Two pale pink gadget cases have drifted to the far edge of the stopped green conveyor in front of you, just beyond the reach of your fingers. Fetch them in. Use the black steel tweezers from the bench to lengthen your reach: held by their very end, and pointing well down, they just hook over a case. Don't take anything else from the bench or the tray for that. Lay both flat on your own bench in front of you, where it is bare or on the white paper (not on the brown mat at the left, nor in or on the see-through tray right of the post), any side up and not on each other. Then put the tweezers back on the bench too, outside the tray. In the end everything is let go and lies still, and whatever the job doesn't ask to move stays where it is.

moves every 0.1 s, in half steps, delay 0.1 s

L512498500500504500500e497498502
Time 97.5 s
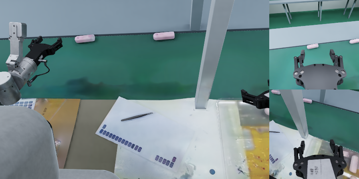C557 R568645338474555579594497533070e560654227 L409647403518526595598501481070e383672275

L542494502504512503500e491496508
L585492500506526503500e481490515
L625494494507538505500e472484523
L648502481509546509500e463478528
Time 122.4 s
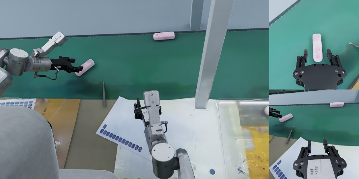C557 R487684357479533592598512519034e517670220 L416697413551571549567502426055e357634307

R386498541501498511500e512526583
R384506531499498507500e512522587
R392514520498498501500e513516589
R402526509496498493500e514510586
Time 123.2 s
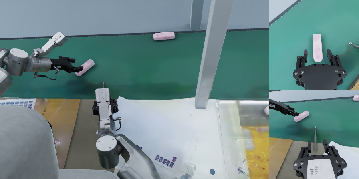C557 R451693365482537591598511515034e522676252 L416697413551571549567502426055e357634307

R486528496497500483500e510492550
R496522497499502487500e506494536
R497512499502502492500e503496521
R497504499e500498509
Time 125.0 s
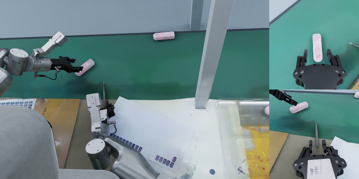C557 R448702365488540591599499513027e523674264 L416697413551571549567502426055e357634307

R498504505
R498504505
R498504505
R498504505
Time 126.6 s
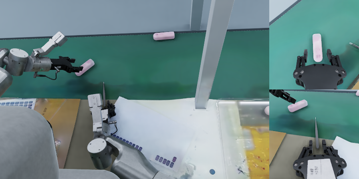C557 R448705367488540591599499513027e523674266 L416697413551571549567502426055e357634307

hold
R500500500500500500473
R500500500500500500473
R500500500500500500485
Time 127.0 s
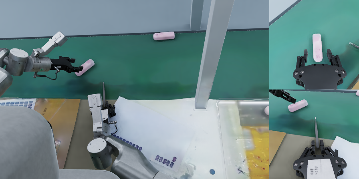C557 R448705367488540591599499513011e523674266 L416697413551571549567502426055e357634307

R500500500500500500494
R500500500500500500494
R500500500500500500494
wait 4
R507494508500498496494
R513488515498496492494
R530470538497492483494
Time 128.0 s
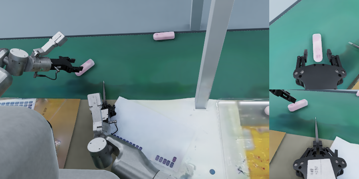C557 R449705368488541590599497514007e524673267 L416697413551571549567502426055e357634307

R544456553495490475494
R563438575495486466494
R570432587493480458494
R583430598491480452494
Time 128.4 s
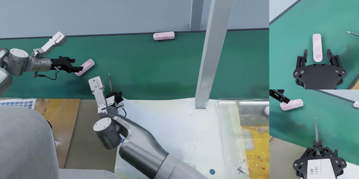C557 R458698378488550586594478526007e530668277 L416697413551571549567502426055e357634307

R585436599492478449494
R590442599493476447494
R593448597492476445494
R594446598492478445494
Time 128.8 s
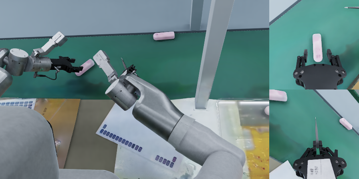C557 R474689396493561579574450545007e540651296 L416697413551571549567502426055e357634307

R595446600491478443494
R595444600491478443494e499330576
R598442601493478442493e477338561
R593444597495478446493
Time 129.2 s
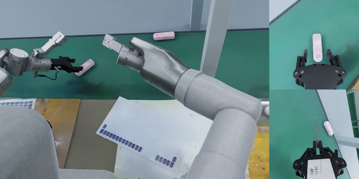C557 R492682414504569572540433562007e542622312 L416697413551571549567502426055e357634307

R587452589494482453493
R574472575494484460493
R564486565496486464493
R548506549496490472493
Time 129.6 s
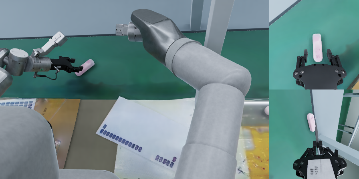C557 R507675430516570569509429570007e533606318 L416697413551571549567502426055e357634307

R537514537496494481493
R524516523499498489493
R515512514499500494493
R506506506
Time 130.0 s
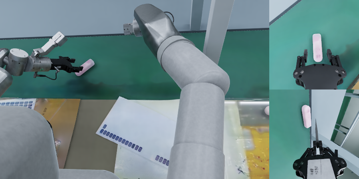C557 R514677437521570568498430572007e524608320 L416697413551571549567502426055e357634307

hold
hold
hold
R501510502502498499493
R504518503502496499493
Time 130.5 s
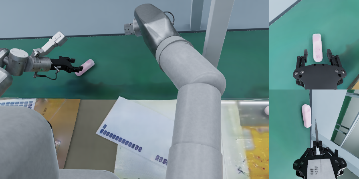C557 R514678438522570568497430572007e523609321 L416697413551571549567502426055e357634307

R508528502499494498493
R512530505
R508524502502498499493
R503518501
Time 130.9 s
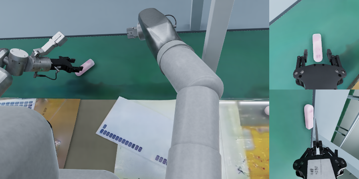C557 R516683438520569569494430571007e522612320 L416697413551571549567502426055e357634307

R500508488497498499493
R496502477494498501493
R489498460492498502493
R489496449495500503493
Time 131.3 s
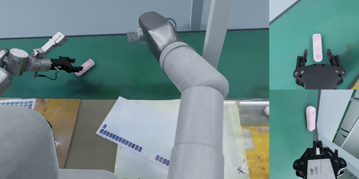C557 R515685435519571568493432573007e526611320 L416697413551571549567502426055e357634307

R487498443
R487496443
R488498445
R488496450
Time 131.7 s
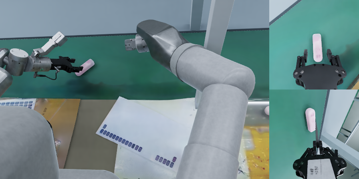C557 R513685423519572566494433574007e536606317 L416697413551571549567502426055e357634307

R492498465
R493498479
R498496492
R498496497
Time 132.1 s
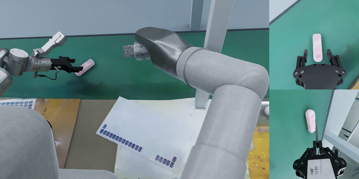C557 R512685417519572566494433574007e541604315 L416697413551571549567502426055e357634307

hold
hold
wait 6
R506500499500502500493
R511500496500504500493
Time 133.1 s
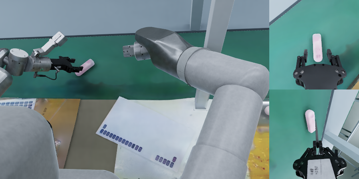C557 R512685417518573566494433574007e542604315 L416697413551571549567502426055e357634307

R508500477502506499493
R499502457502506499493
R490506446502506499493
R489506444502506499493
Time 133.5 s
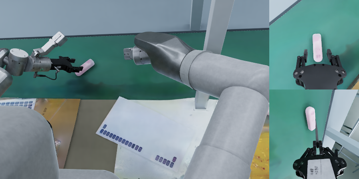C557 R514684411523571567497432573007e545604314 L416697413551571549567502426055e357634307

R486508439500504500493
R488508438500504500493
R488508445
R486508451
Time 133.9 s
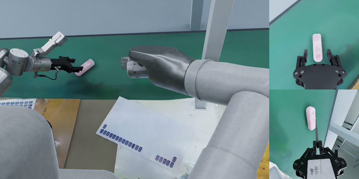C557 R512684400526570567500431572007e549606311 L416697413551571549567502426055e357634307

R489508465
R493506476
R498506488e498490501
R499506494e495488503
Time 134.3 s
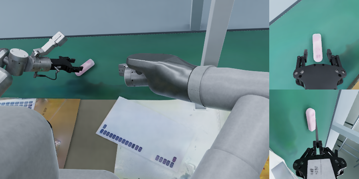C557 R510685394526570567500431572007e552607310 L416697413551571549567502426055e357634307

hold
hold
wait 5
R492500491500496500494
R487502480502492499494
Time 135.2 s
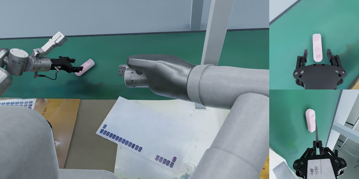C557 R510685393525570567499431573007e552605310 L416697413551571549567502426055e357634307

R487504461502488499494
R488506445500486500494
R488508438500486500494
R491504439500488500494
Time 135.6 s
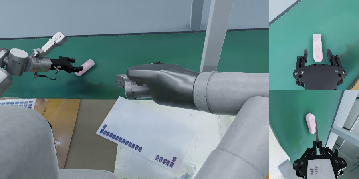C557 R506685385519569570493430571007e555605307 L416697413551571549567502426055e357634307

R493506442500490500494e519486485
R495504446502490499494
R497500463502492499494
R501502477
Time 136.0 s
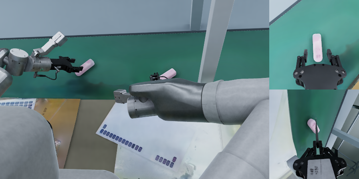C557 R504686374513568572487429569007e559603304 L416697413551571549567502426055e357634307

R502488492
R503474501500502504494
R500460504502504508494
R501456502503506510494
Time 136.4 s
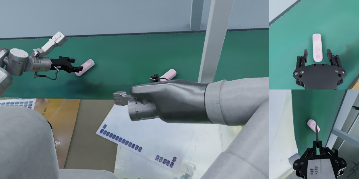C557 R504683372512569572488429570007e561601302 L416697413551571549567502426055e357634307

R501470493505510520494
R503486485507516528494e535526464
R504514463507522542494e546556447
R502526451511524551494
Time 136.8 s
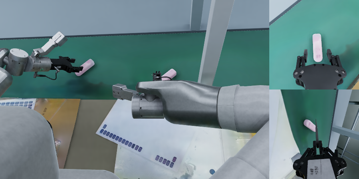C557 R504678370506566575507425566007e566604296 L416697413551571549567502426055e357634307

R510540440507528553494
R510540440505530554494
R510538440505528554494
R511540439507528553494
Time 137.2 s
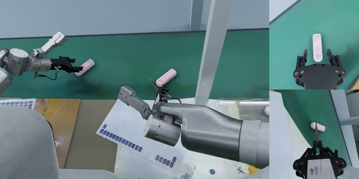C557 R504683360495560580549432554007e575617281 L416697413551571549567502426055e357634307

R511540439507528553494
R509542438506528552494
R509542438506528552494
R509542438506528552494
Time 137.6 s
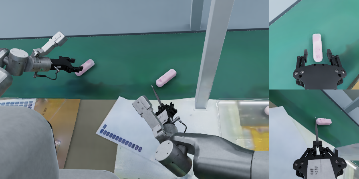C557 R504688349489550586582455536007e579622269 L416697413551571549567502426055e357634307

R511546439506526547494
R510546440505524545494
R507544450503518537494
R504540463502514529494
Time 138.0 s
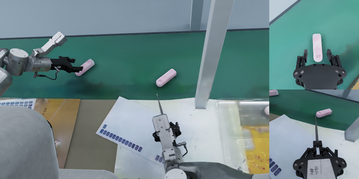C557 R506695339490540591598487517007e579627264 L416697413551571549567502426055e357634307

R502540471501510518494
R501544474500506509494
R501534481
R501524486498500501494e496516484
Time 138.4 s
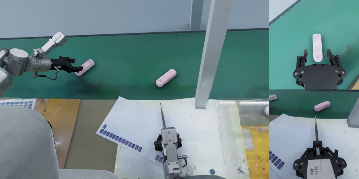C557 R506702334491537593599499510007e577632263 L416697413551571549567502426055e357634307

R502512495e500510484
R505506497
R503504498
R503504498
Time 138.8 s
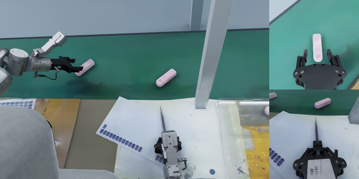C557 R506704333490537592599500510007e576634262 L416697413551571549567502426055e357634307

R503502498
R503502498
R502502499
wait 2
R500502500500500500520 L506512503499498498495
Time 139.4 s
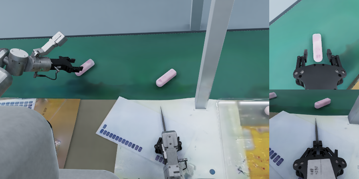C557 R506704333491537592599500510007e576634262 L416697413551571549567502426055e358635307

R500502500500500500520 L511524508499498498495
R500498500500500500515 L519538513499498498500
L520548516498496501500
R498488501 L517540509
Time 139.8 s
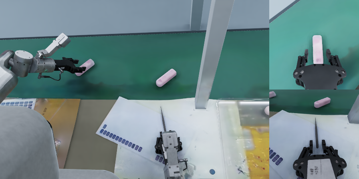C557 R506704332491537592599499510025e577634261 L418702415551570549569501427051e361636308

R501478502 L512524505
R506464503 L502512503500500500464
R510454506e515474473 L501506502500500500464
R525454509e518462467 L500502500500500500475
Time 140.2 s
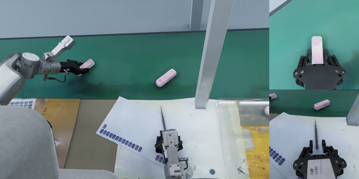C557 R507699332491538592599499510025e578631260 L420707416551571549569500428035e365638310

R543464508 L500502500500500500486
R546472509 L500502500500500500486
R541472511 L499502498500500500486
R528480509
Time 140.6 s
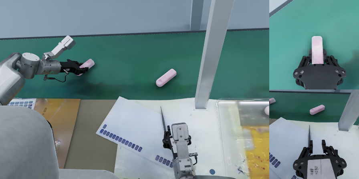C557 R514693333490538592599500510025e581622254 L420707417551571549569500428030e365638310

R518486508
R506492503
R502494503
R499496503
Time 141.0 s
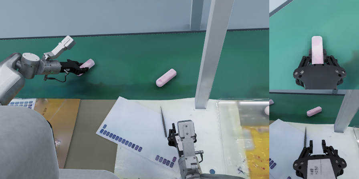C557 R517692334491538592599499510025e582619252 L420707417551571549569500428030e365638310

R499496503
R499496503
R499496503
R499496503
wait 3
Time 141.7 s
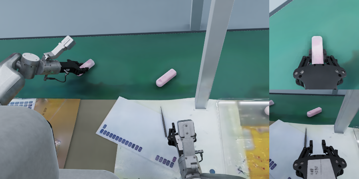C557 R517691335491537592599499510025e582619252 L420707416551571549569500428030e364638310

hold
L502490495
L503478489
L509458479
L514442472
L519452453
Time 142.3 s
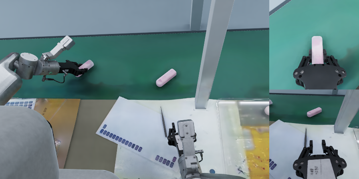C557 R517691335491537592599499510025e582619252 L421703412550572549570500428030e360638307

L524468436
L534484405
L538490384
L543496373
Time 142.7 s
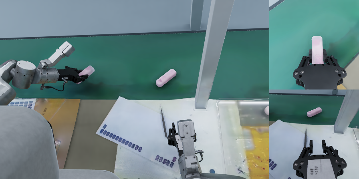C557 R517691335491537592599499510025e582619252 L425698397550571550570501429030e351638297

L540496372
L540496379
L536496388
L531500409
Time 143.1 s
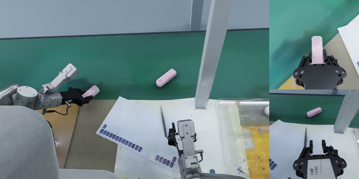C557 R517691335491537592599499510025e582619252 L433698372550571549570501428030e344639285

L528502423
L520512445
L517522461
L511520478
